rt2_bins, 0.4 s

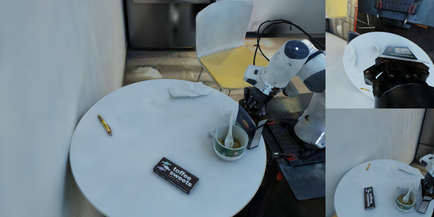R 378 45 122, 12 -27 -95, -18 94 -29, 1. Camera 847 787 922, -14 -71 -69, -98 18 1

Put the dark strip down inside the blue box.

0 128 128 128 128 128 128 209
